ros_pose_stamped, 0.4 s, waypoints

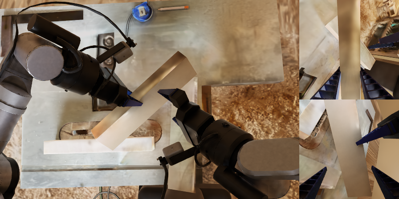R 360 24 176, 40 67 -63, 61 31 72, 102. L 384 108 165, -20 -60 -77, -62 -54 58, 39. Camera 305 -5 873, 11 11 -99, 0 -99 -11
right_pose: {position: {x: 0.3602, y: 0.0236, z: 0.1762}, orientation: {x: 0.398, y: 0.810, z: 0.429, w: 0.035}}
right_gripper: {position: 0.1024}
left_pose: {position: {x: 0.3837, y: 0.1076, z: 0.1646}, orientation: {x: 0.876, y: -0.344, z: 0.020, w: 0.337}}
left_gripper: {position: 0.0395}

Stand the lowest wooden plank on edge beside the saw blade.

right_pose: {position: {x: 0.3533, y: 0.0213, z: 0.1783}, orientation: {x: 0.610, y: 0.702, z: 0.367, w: -0.002}}
right_gripper: {position: 0.1034}
left_pose: {position: {x: 0.3555, y: 0.1721, z: 0.1586}, orientation: {x: 0.822, y: -0.524, z: 0.049, w: 0.216}}
left_gripper: {position: 0.0224}
